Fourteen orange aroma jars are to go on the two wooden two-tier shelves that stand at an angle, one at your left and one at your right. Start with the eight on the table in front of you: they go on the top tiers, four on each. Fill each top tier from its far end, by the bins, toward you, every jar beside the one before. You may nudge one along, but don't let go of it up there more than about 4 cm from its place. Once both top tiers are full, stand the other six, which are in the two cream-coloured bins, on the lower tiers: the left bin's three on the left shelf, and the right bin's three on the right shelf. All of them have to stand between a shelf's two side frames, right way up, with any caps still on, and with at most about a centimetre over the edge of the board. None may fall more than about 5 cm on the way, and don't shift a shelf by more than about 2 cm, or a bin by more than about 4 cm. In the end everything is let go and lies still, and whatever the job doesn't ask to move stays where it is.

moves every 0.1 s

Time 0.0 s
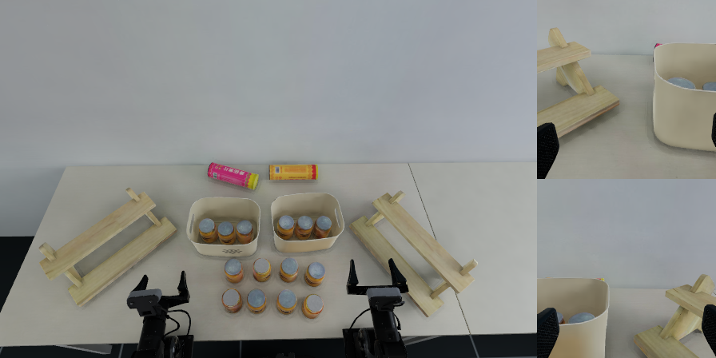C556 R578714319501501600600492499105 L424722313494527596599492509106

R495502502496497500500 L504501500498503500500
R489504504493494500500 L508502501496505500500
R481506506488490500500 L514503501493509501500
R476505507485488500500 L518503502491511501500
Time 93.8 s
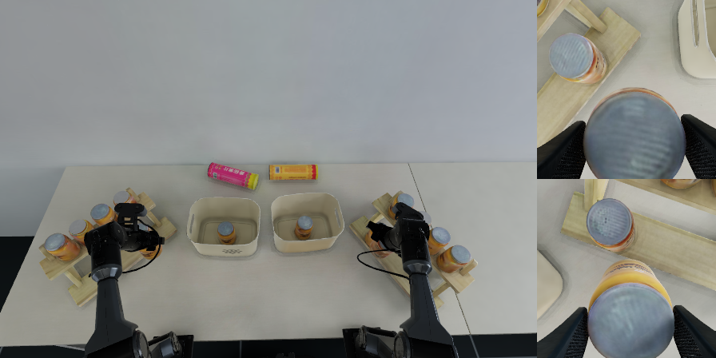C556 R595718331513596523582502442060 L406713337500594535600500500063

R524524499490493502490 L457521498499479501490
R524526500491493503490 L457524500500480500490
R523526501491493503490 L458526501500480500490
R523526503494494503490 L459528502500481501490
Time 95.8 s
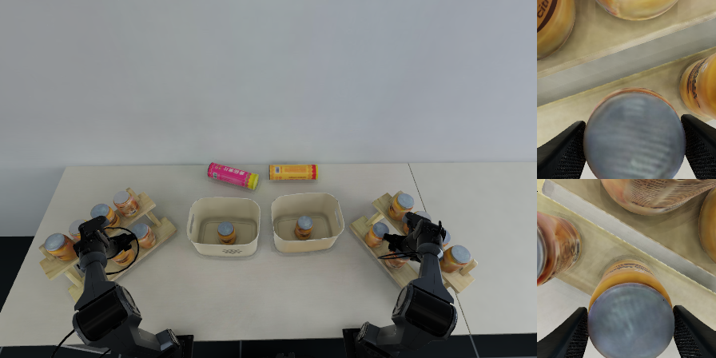C556 R614741332509599511590497456060 L374740339483594530586499551063

R501509502 L495510500
R500508502 L496508500
R500508501 L496507499
R500507501 L496507499
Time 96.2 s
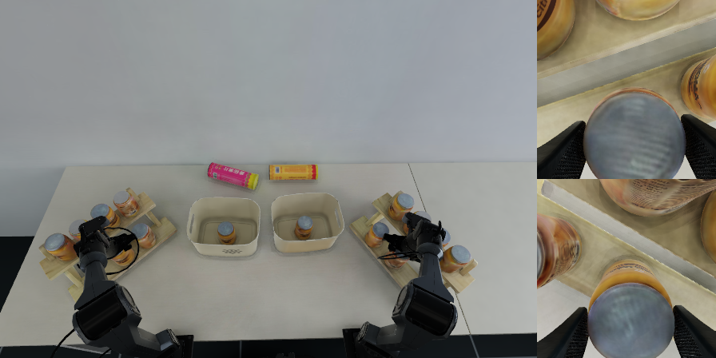C556 R614741332509599511590497455060 L374740339483594531586499551063

R500506501 L496507499
R500503501 L496506499
L498504499
L499502500
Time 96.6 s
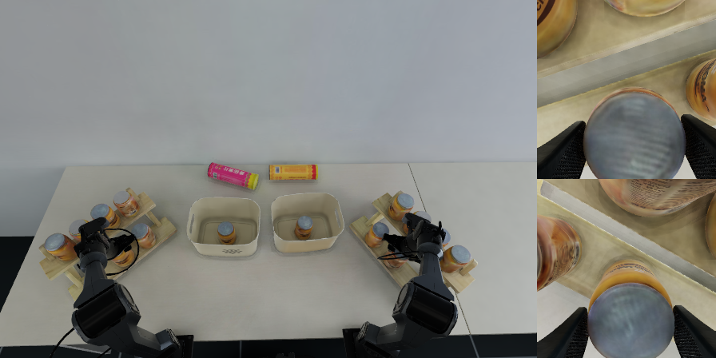C556 R614743332508599511589498455060 L373742339482594530586500551063

hold
hold
hold
R500500500500499500514 L500500500500500501514
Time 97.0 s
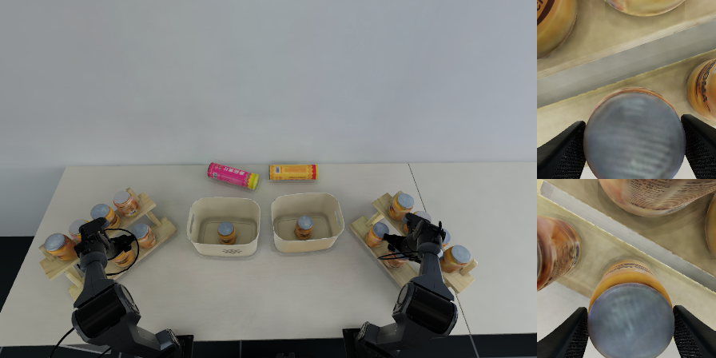C556 R614743332508599511589498455061 L373742339482594530586500551063

R500500500500499500514 L500500500500500500511
R500500500500500500511 L500500500500499500509
hold
L502501499
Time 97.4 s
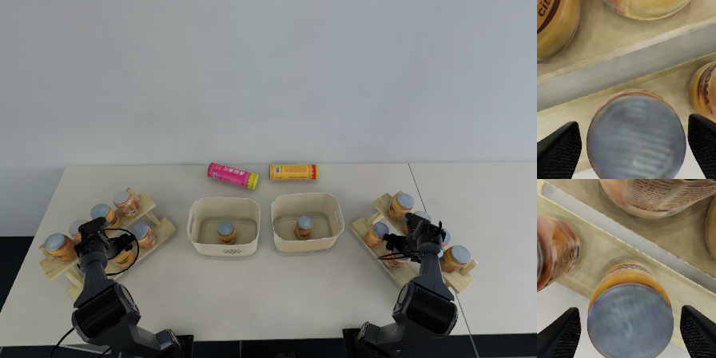C556 R614742333508599512590498456073 L373742339481593531586501551073

hold
R499488498 L502488497
R499476497 L504475495
R495464497 L509462494500501500500
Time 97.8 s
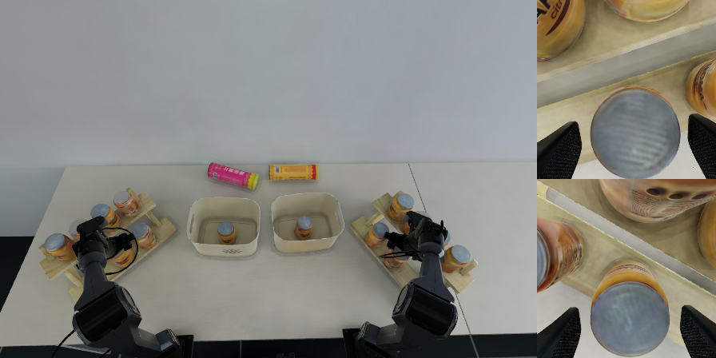C556 R615738333508599512590498456073 L373738338481593530586500552073

R491457497500499500500 L513456495
R481461501501497499500 L523462498499503499500
R474467505502496499500 L531469502499504499500
R467476508503495499508 L538478505499505499508
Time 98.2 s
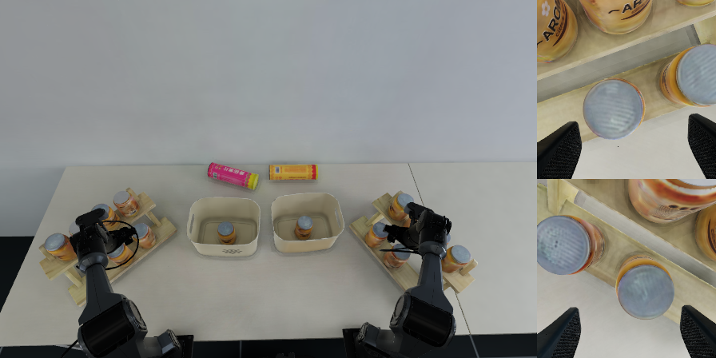C556 R609727334508599515591499458075 L380725339482593531587500549075

R465481510503494498508 L540483506499506499508
R464486511503494498507 L541487508499506499507
R464489512502494498500 L541489509500506500500
R464492513501494498500 L542492509500505500500
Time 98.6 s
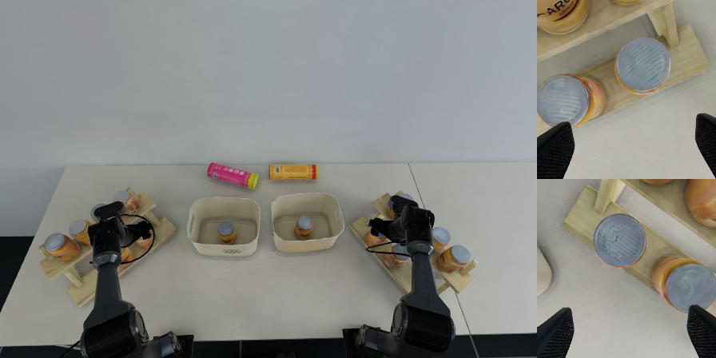C556 R597723339508598519593500464083 L394721342485593532591500542083

R464494513501494499500 L541494510500505500500
R464497513501494499500 L541497509499505500500
R465500514500494499500 L541498509499506500500
R465503515499494498500 L541499510500506500500
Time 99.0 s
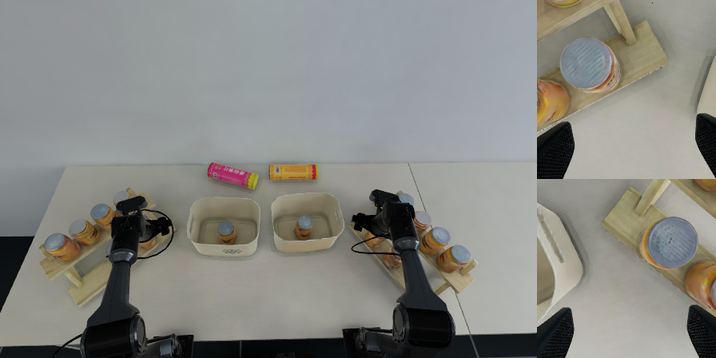C556 R585721344506597522596500472083 L408721346487593533594500535083

R465504516500494498500 L541500511500506500500
R465505516500494498500 L541502512500505499500
R465505517501494498500 L540504512499505500500
R465507518502494498500 L540507512499505500500
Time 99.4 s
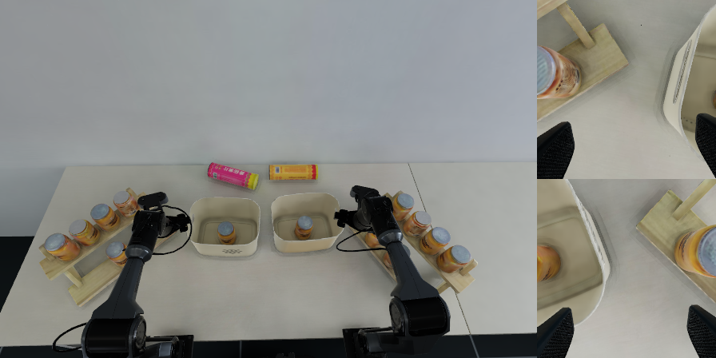C556 R573723349506597522598499479083 L422721350490593535596500529083

R465508518502494498500 L540508513499506500500
R465509518502494498500 L540509513499506500500
R466510518503494499500 L540509514500506500500
R466512518503494499500 L540511514500505500500
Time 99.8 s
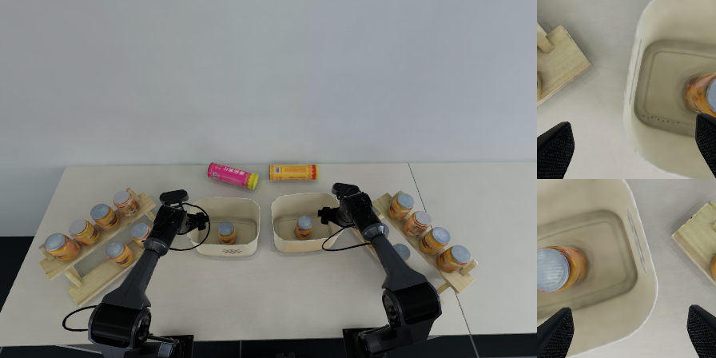C556 R561726354505597524599499485083 L435724354492594534598500522083

R466513518503494499500 L540512515501505500500
R466514518503494498500 L539514515501505500500
R467516518503494498500 L539515515501506500500
R470517516503495498500 L536517514500505500500
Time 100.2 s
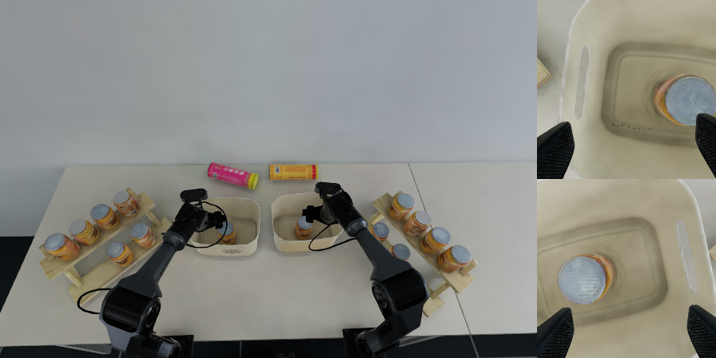C556 R550732359504596527600499492083 L448729358494594535599500516083

R475517514503495499500 L531517512500505500500
R480514511503496499500 L525515510500504500500
R484512509502497499500 L520513508
R487510508502497499500 L516511507
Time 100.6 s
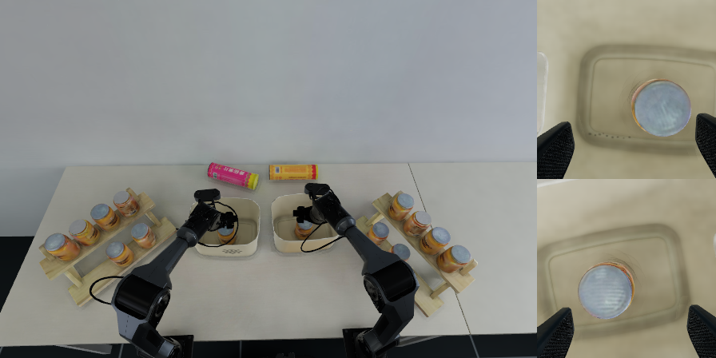C556 R544737362503596529600499495083 L456734361496594534599500512083

R490509506 L513510506501502500500
R492507505 L511508505
R494505504 L508506504
R495505503 L507506503
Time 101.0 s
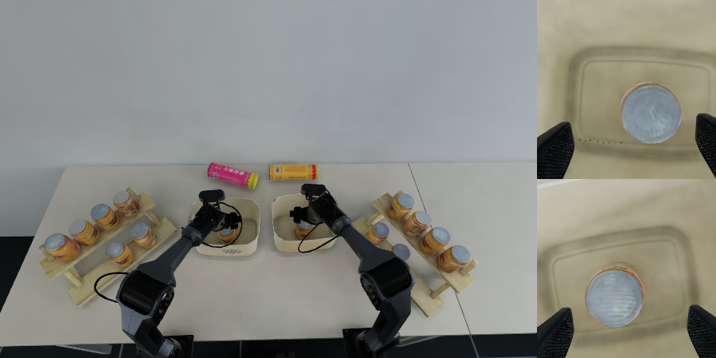C556 R542739363502596529600499496083 L459736362496594535599500511083

R495506503 L507507503
R494506503501498499500 L508508503
R494507503 L508509503500502500500
R495505502 L506506502
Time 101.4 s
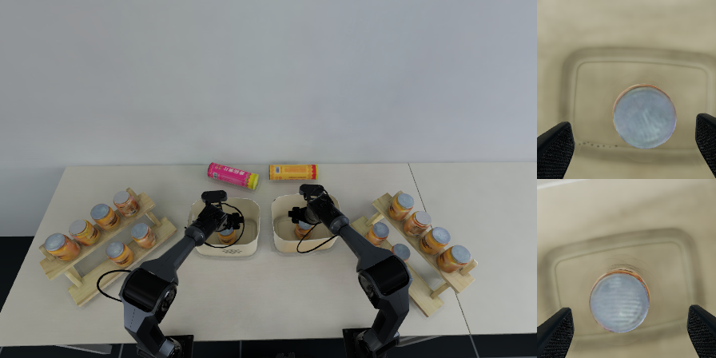C556 R541741364502595530600499497083 L460738363496594535599500510083

R497503502 L504504502
R498502501 L503503501
R498501501 L503503501
R498501501 L503503500
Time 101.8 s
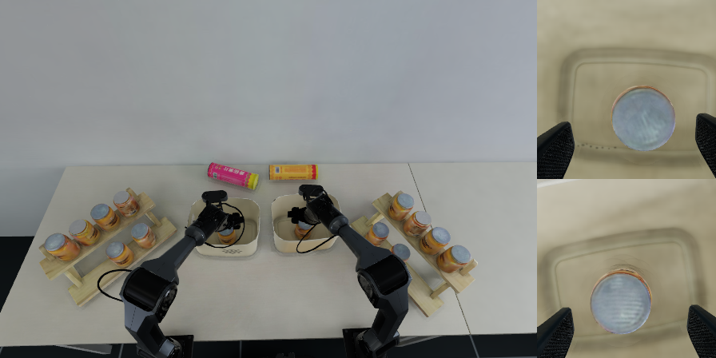C556 R540741364502595530600499497083 L460738363497593535599500510083

R498501501 L503503500
L502502500
hold
hold
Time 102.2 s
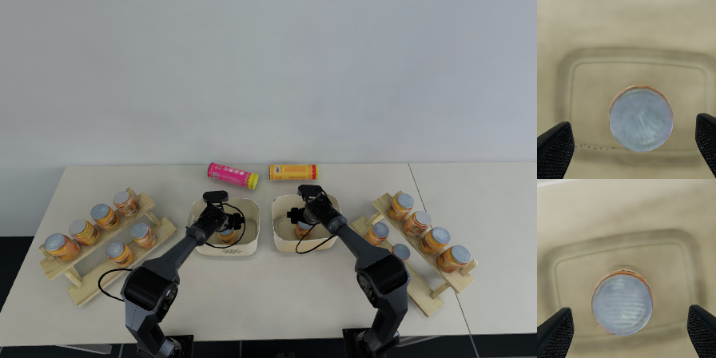C556 R540742365503595530600498498083 L461739363497594535600500510083

hold
hold
R497512502501499500500 L503511502
R494523503 L507523503
R495531502 L506530503
